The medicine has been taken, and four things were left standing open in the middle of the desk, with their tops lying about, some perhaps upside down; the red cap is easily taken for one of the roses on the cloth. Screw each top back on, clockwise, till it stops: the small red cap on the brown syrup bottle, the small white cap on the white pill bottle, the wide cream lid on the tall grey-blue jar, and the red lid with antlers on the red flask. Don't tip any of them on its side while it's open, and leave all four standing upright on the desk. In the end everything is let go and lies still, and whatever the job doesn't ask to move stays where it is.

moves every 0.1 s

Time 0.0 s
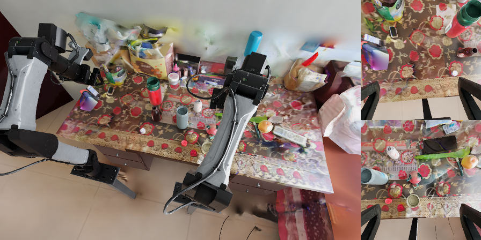C558 R545626341512588547597499477099 L408628375513589544597498476098

R493508501498494499500 L502503504500500501500
R485517502495487498500 L504506507501499502500
R478526502493480497500 L505509512501498503500
R474527502493476495500 L507509514502498503500
R473528501493474495500 L507510516502497503500
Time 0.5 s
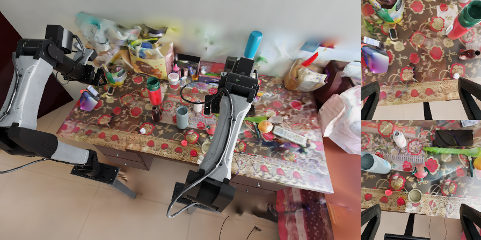C558 R538635342505592539600497494099 L410630378511589545597500476098

R472527500494473494500 L507511516502496503500
R473529499494473494460 L507512516502496504473
R473530498494473494460 L507513516502496504473
R474532498494473495478 L507513516502496504487
R474532498494473495500 L507513517502495504500
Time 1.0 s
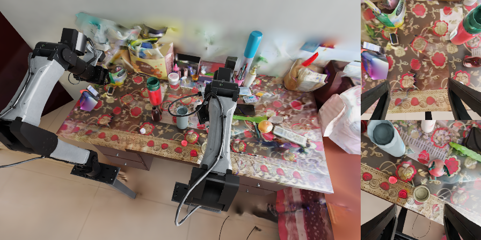C558 R528648342497595530597495525058 L414635384507588547597505477072

R483520498497481496500 L504508512501496503500
R483522498496481496500 L504508511501496503500
R481527499495479495500 L505509513503496503500
R485523498496482496500 L505507511502497503500
R485526497495481496500 L505510511501497503500
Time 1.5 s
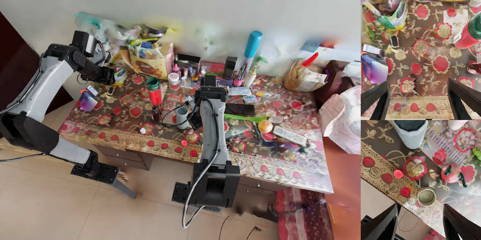C558 R520659341494597522586494550057 L416639388502588548598509480072

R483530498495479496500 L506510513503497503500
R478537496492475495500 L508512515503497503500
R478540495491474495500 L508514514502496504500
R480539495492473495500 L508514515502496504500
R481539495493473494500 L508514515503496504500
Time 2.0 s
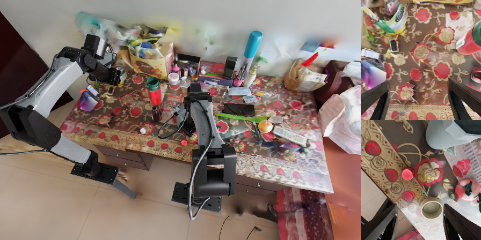C558 R511673340494599511568496573057 L420644393498586550598513483072

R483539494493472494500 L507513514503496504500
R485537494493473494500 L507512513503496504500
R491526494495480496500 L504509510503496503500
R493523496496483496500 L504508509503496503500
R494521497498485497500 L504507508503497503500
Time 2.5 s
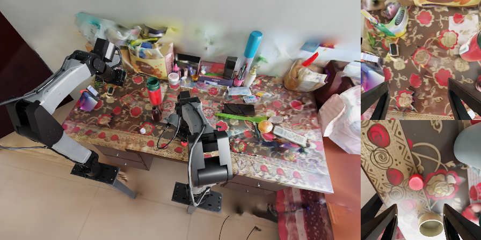C558 R506685339497600503547499588057 L423649397493585553598517486072

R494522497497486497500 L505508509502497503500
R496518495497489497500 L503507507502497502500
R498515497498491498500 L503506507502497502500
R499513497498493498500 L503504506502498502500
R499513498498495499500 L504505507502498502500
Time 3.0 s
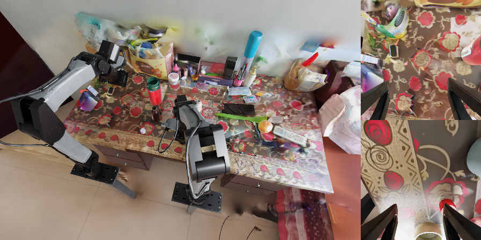C558 R505691339499600500538500592057 L424651399490584553597519487072

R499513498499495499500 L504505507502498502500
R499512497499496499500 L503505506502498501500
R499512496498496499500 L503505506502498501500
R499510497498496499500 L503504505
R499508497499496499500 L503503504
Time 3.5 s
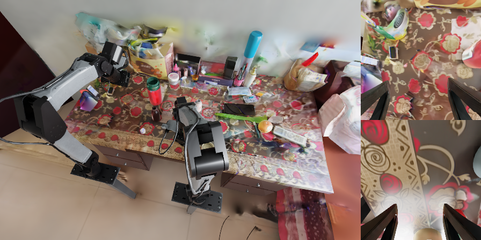C558 R505695339499600499537501593057 L425653400489583554597520489072

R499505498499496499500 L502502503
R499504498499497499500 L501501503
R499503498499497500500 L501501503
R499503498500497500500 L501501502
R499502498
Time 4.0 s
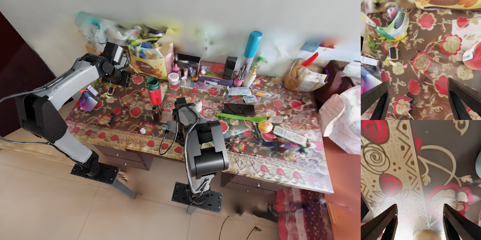C558 R505695339499600499536501593057 L425653401488583555597521489072

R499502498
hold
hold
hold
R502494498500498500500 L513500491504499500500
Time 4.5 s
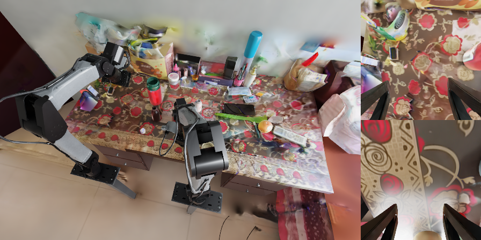C558 R505696338499600499534501594057 L426653401488582555597521490072

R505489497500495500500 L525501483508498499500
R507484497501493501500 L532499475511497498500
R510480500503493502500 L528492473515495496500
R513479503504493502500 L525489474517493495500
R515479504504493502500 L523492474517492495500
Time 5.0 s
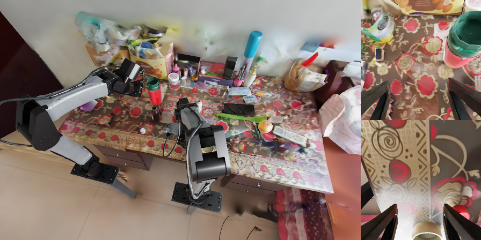C558 R508693335500600496525504597057 L442657391491574566597520491072

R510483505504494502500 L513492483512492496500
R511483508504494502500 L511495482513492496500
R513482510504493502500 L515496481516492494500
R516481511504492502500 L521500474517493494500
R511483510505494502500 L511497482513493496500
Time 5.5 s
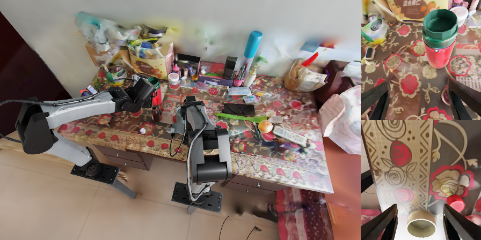C558 R513690335499600496517504598057 L453660381492563577598517497072

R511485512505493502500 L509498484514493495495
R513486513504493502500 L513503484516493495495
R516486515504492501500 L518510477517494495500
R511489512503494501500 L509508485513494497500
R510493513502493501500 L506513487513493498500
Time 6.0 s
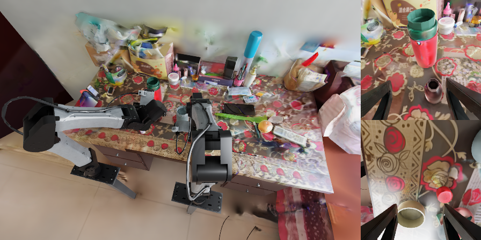C558 R517687338499600499507501600057 L461664373493549587599511502067

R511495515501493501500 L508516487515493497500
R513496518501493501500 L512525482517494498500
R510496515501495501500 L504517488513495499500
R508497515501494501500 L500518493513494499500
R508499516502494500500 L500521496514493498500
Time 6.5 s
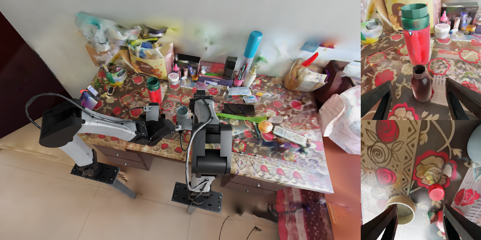C558 R520688342499600498498502600057 L467674368492534594600505507067

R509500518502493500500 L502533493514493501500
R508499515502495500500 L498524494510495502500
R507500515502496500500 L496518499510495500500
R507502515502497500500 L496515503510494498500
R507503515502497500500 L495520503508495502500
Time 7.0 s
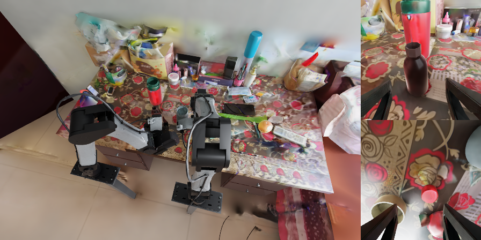C558 R521690345499600497490503599057 L468686366487522597599502513067

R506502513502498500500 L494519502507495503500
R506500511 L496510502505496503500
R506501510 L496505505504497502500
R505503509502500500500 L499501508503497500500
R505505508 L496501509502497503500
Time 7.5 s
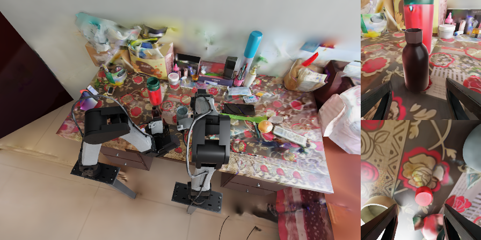C558 R522693348499600498487501599057 L468691367485517597599498515067

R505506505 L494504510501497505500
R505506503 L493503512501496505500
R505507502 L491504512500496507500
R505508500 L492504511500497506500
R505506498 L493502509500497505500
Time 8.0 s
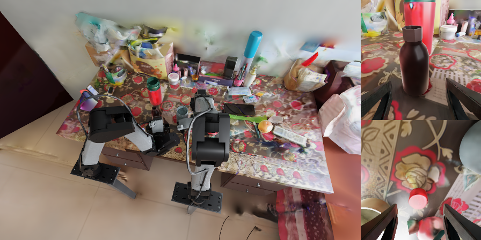C558 R522695349499600500486500599057 L468692370483516597598497517067

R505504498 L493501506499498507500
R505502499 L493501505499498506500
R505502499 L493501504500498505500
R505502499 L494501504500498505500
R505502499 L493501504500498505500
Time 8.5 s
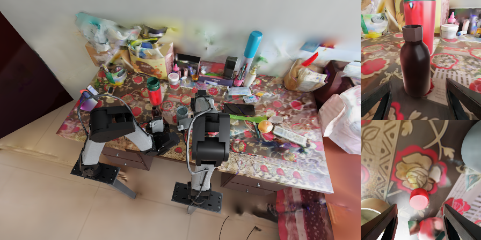C558 R522695349499600499487500599057 L467693370482516597598500518067

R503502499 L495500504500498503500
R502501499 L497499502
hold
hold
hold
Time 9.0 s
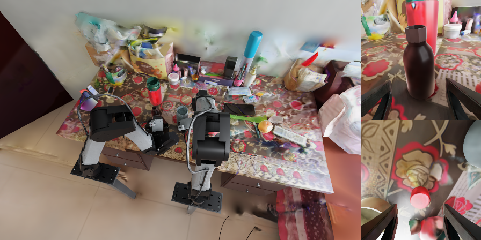C558 R523695349499600499488501599057 L466693371481515597598503519067

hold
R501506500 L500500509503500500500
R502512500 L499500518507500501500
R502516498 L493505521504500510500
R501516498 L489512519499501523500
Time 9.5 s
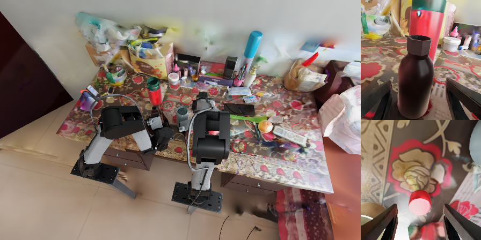C558 R523699349499600499488501599057 L466692377479507598597487522067

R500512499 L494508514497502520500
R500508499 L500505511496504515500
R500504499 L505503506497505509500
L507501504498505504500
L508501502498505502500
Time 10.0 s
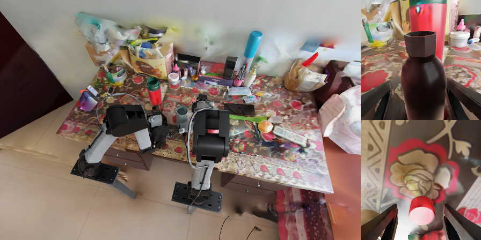C558 R523702348499600499488501599057 L463693380477507597597503523067

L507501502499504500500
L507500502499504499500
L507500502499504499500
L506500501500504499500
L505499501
